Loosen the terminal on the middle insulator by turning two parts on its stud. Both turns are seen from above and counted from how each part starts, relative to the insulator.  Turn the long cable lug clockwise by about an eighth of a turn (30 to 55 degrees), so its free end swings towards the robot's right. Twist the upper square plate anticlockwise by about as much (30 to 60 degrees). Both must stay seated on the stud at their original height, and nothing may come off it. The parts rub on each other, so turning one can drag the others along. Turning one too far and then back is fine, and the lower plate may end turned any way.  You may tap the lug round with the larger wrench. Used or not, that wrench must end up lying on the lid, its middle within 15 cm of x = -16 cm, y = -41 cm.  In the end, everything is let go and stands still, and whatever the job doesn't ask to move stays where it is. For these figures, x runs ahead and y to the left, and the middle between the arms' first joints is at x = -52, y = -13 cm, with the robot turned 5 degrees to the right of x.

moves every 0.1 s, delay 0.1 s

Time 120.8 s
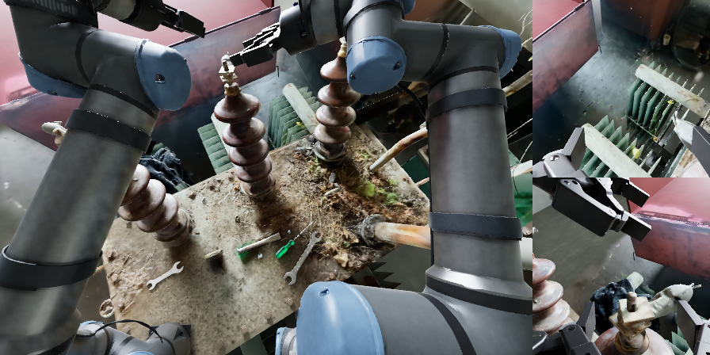C566 R481580368415550518532521593071 L453579386529569566592500460087

R505483495500508491500
R502492497500503496500
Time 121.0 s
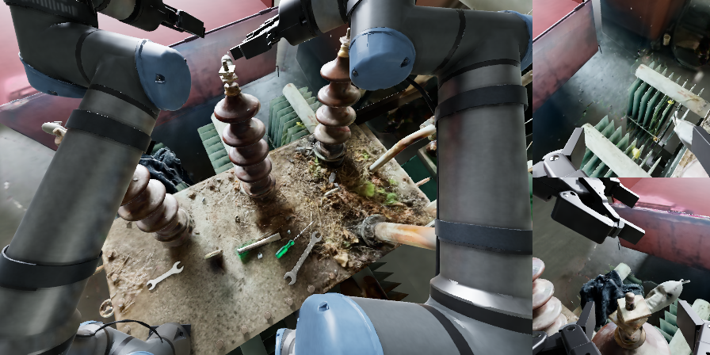C566 R483575367421557524540518590071 L453579386529569566592500460087

R500498498
R499498499
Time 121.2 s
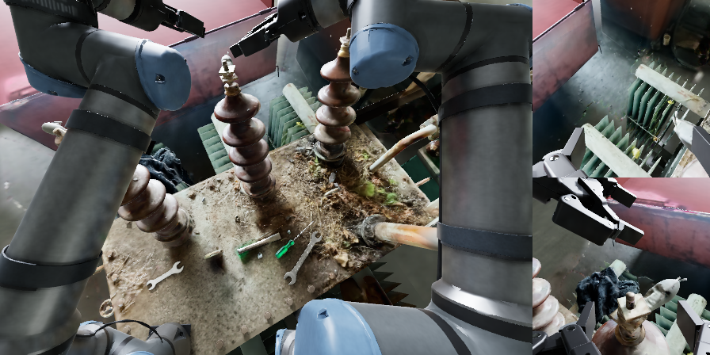C566 R483574366423558525542517589071 L453579386529569566592500460087

hold
hold
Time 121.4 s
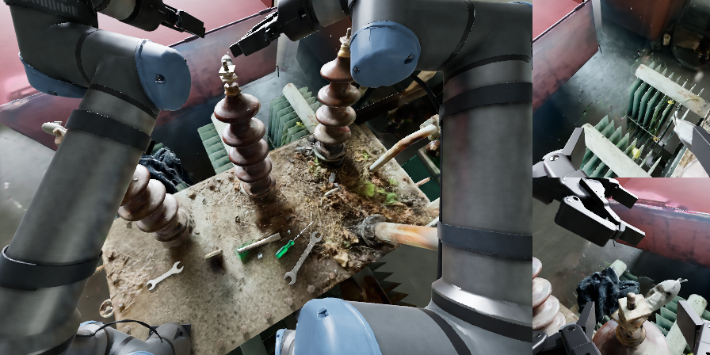C566 R483574366422558525541517589071 L453579386529569566592500460087

hold
hold
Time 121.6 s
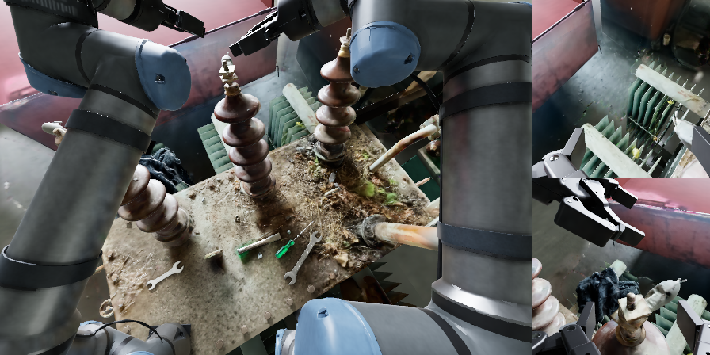C566 R483574366422558525541517589071 L453579386529569566592500460087

hold
hold
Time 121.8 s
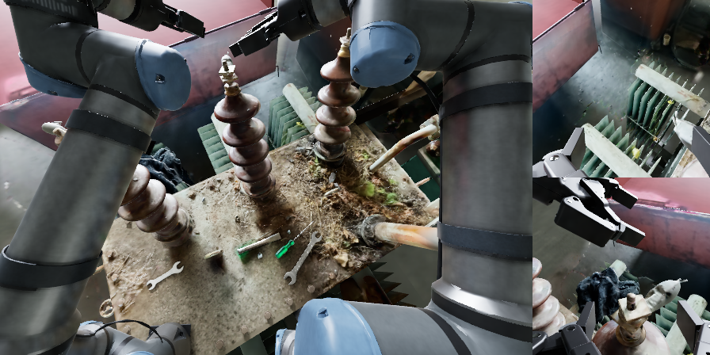C566 R483574366422558525541517589071 L453579386529569566592500460087

hold
hold
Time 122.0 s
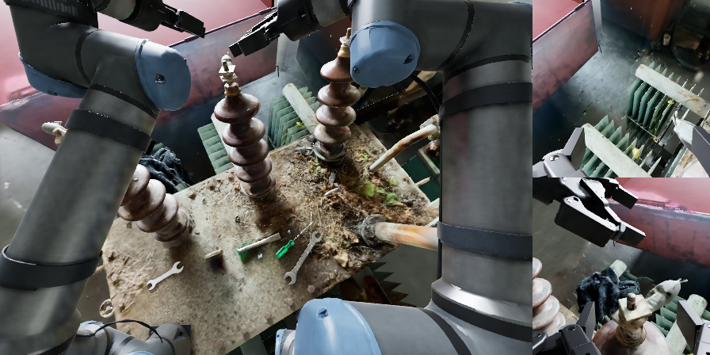C566 R483574366422558525541517589071 L453579386529569566592500460087

hold
hold
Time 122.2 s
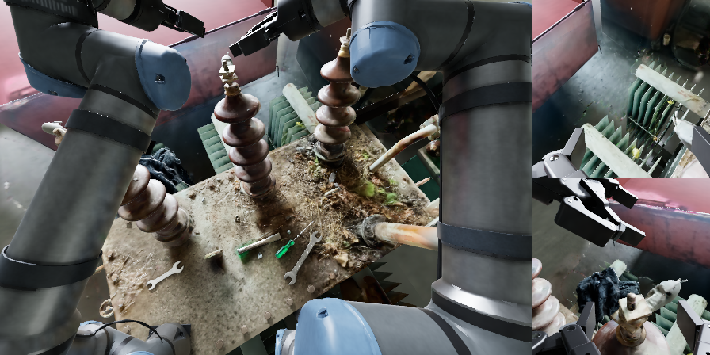C566 R483574366422558525541517589071 L453579386529569566592500460087

hold
hold
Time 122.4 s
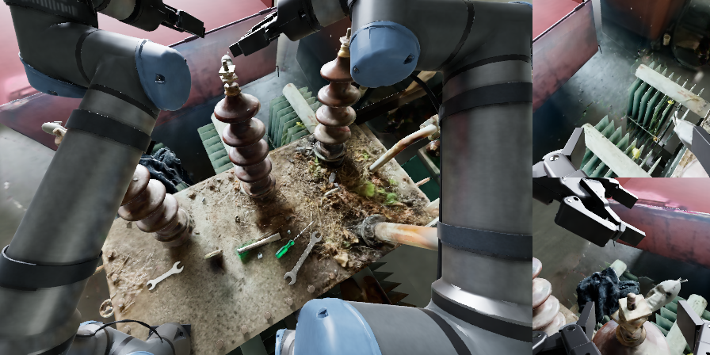C566 R483574366422558525541517589071 L453579386529569566592500460087

done
